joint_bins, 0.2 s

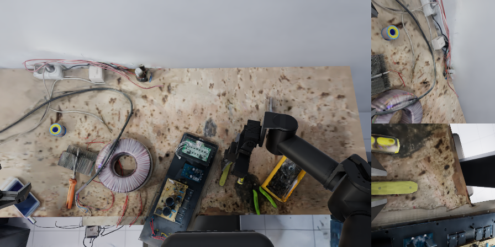R joints -43 -37 78 -72 13 -38 74, 278 -128 31, -47 25 -85, 39 92 6, 31. L joints 29 22 61 -114 1 28 -86, 255 535 256, 70 -41 -58, -50 -86 0, 107. Camera 212 39 1026, 24 0 -97, 0 -100 0

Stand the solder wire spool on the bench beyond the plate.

126 110 124 104 117 133 139 172 128 128 128 128 128 128 128 255
